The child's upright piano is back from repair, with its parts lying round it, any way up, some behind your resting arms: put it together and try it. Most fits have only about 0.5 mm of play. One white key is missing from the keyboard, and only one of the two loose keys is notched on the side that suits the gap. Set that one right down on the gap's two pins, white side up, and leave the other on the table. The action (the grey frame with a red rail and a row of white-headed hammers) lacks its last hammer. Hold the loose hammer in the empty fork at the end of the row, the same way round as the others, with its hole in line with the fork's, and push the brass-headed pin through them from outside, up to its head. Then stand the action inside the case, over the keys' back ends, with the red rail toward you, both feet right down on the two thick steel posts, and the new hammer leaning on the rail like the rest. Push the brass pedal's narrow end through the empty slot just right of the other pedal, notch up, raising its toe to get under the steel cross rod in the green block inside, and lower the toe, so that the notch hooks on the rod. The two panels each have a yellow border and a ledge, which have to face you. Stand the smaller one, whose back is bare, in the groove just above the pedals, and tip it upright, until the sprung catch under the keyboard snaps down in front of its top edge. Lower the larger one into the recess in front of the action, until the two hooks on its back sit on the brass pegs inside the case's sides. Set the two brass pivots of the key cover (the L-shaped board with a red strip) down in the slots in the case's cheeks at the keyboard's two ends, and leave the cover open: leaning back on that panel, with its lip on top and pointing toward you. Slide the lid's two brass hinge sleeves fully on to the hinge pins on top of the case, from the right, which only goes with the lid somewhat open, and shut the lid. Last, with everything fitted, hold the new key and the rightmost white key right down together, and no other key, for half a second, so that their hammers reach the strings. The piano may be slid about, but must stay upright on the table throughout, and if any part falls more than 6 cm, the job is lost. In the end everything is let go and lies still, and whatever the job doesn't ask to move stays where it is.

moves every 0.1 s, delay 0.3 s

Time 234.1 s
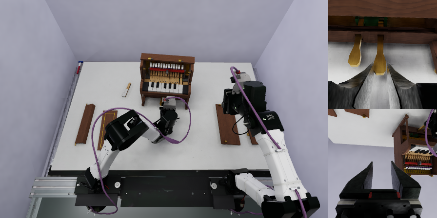C559 R571673363485558580402500482036 L513730395508516598600499492018

L500498501494502502490
L500499501494503502490
L499499500495503502490
L499499500495503502490
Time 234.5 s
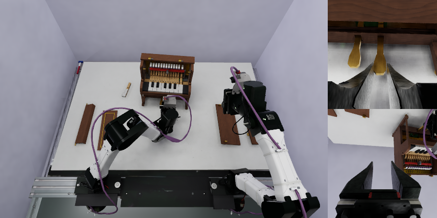C559 R571673363485558580402500482036 L513730395507518598600499493018

L499499500496503501490
L499499500496503501490
L499500500496503501490
L500500500496503501490
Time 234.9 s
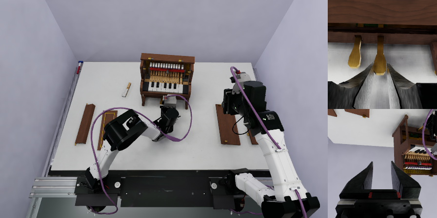C559 R571673363485558580402500482036 L514730395507519598600500493018

L500500500496502501490
L501501499498501501490
L502501498499500500490
L502501498
L503501498500500500490
L503501498
L503501498
L503501498
L503501498
L502501498
L501501499
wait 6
L501501499
hold
L501502499
L502503499
L502503499
L501503499
L501503499
L501503499
